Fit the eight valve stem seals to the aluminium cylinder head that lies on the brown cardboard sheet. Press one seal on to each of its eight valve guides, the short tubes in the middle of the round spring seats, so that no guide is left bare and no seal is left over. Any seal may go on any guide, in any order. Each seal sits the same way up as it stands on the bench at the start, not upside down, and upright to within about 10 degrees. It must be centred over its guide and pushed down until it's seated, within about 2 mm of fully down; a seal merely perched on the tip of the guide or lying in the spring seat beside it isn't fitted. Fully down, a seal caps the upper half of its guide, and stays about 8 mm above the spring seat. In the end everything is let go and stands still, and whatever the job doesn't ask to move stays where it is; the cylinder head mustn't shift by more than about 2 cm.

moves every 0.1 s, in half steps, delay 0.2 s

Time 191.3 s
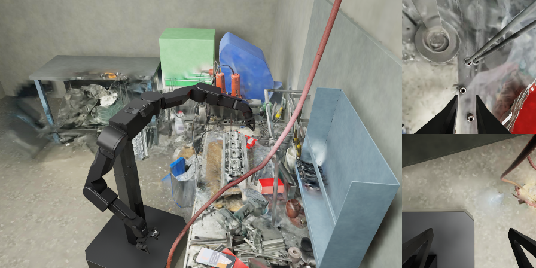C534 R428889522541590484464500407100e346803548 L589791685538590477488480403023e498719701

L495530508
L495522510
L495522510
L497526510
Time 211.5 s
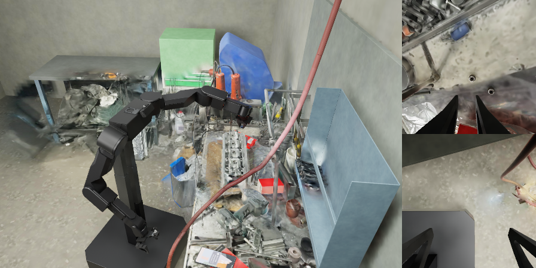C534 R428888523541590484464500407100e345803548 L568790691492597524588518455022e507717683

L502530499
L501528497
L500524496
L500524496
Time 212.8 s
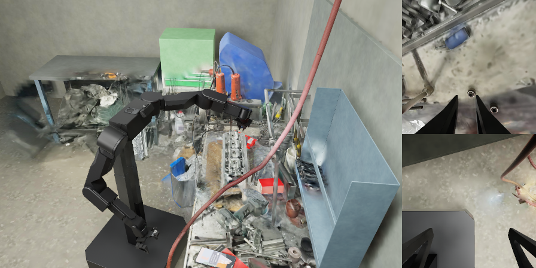C534 R428888523541590484464500407100e345803548 L569797694492597524588518455022e508722682

L501506497
hold
Le500510504
Le498510505
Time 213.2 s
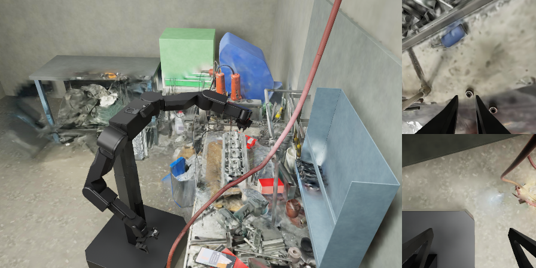C534 R428888523541590484464500407100e345803548 L569798693492597524587518455022e508723681

L497506497
hold
hold
hold
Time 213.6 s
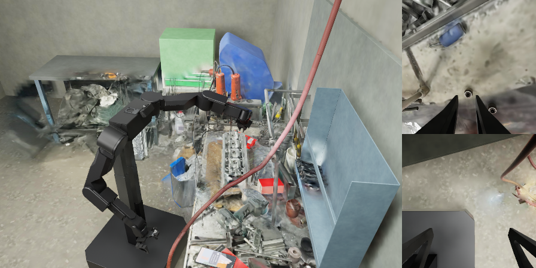C534 R428888523541590484464500407100e345803548 L569798693492597524587518454022e508724682

L498504501
L497508499
L496514500
L496518501
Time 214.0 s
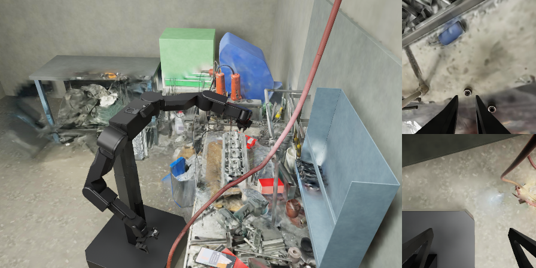C534 R428888523541590484464500407100e345803548 L569799692492597523587518455022e508724682

L498512501
L499512503
L501512502
L501512502
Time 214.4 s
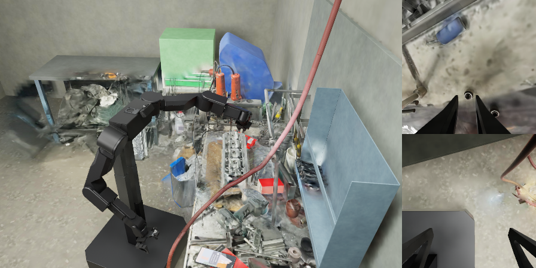C534 R428888523541590484464500407100e345803548 L568801692492597523587518455022e508725682

L501506502
L504502499
L504502499
L504502499
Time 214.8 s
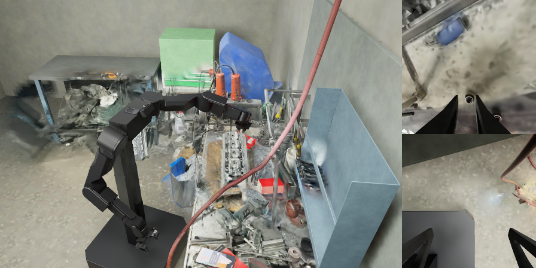C534 R428888523541590484464500407100e345803548 L568802693492597524587519455022e508726682

L504502499
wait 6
L501502502500498500495
L503502503500498500495
L503502501500500500492
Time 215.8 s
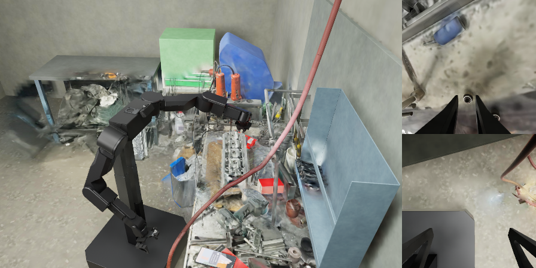C534 R428888523541590484464500407100e345803548 L568802693492597523587518455022e508726682

L500502500500500500492
L499502503500500500493
L499502503500500500495
L499502503500500500495
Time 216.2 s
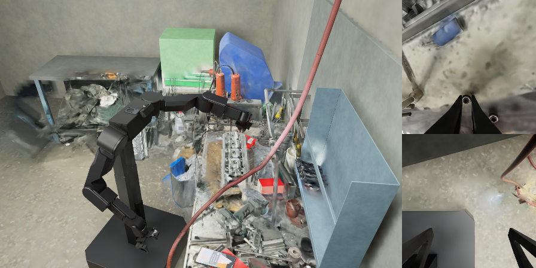C534 R428888523541590484464500407100e345803548 L569802693492597523588518455011e508726681

L499502503500500500495
L499492503500500500506
L498482501
L499462492
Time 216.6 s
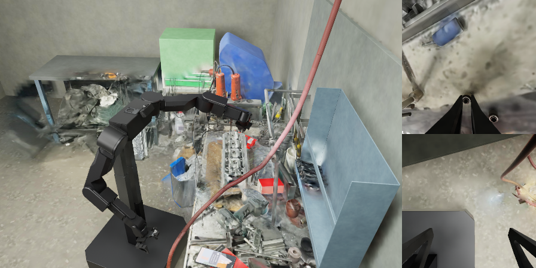C534 R428888523541590484464500407100e345803548 L569802693492597523588518455011e508726681

L502444489
L506414481
L503400473501502497500
L498388462501510497500
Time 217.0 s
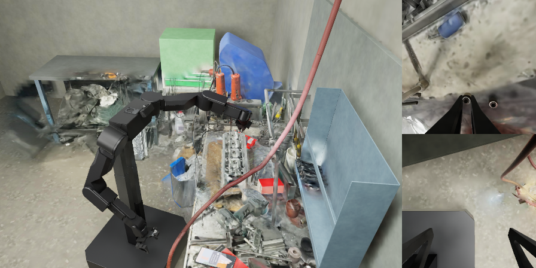C534 R428888523541590484464500407100e345803548 L568797690490597522587519455011e508722682

L494384457503512497500
L479392446503518497500
L466400440505522496500
L453410432503528497500
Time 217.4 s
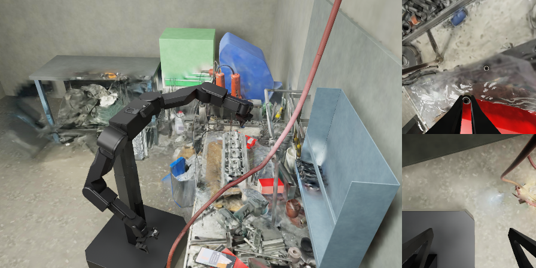C534 R428888523541590484464500407100e345803548 L566777681492597523585519451011e506707683

L448414430501530497500
L459374432510534492500
L474422448503520497500
Re484512504 L491476476505510496500
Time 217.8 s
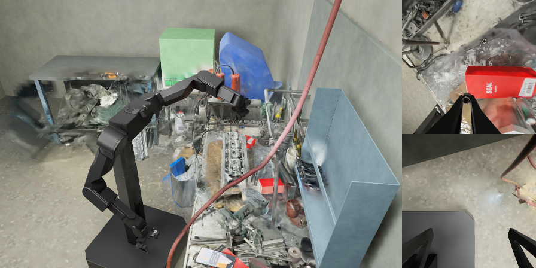C534 R428888523541590484464500407100e345803548 L558760669497597523576518437011e501690683

Re492516501 L493532505
R508502499e479514506 L479476478504510499500e480482488
R504514499e484520504 L480478471501512497500e481488490
R491518499e484520504 L491486482502508495500
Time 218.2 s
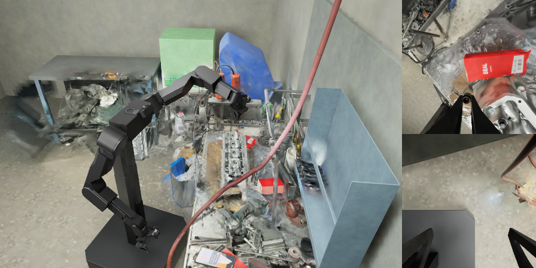C534 R429887523541590484464500407100e345803548 L555753662499597524570518431011e498682680

R497508499e492520501 L499522498e501524497
R497508499e482518505 L491510478504506499500e496510484
R497514497e486520503 L491510476502506499500e496512484
R496516495 L497516482503506497500e500518489
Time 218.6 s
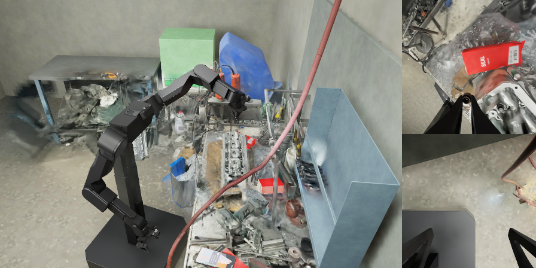C534 R429887523541590485465500406100e344805549 L553750658501597524567517428011e496680679

R497512497 L494502468501508497500e496506484
R497508497 L494508472502508499500
R493504498 L490498452503514497500
R491502499 L490498463501510497500
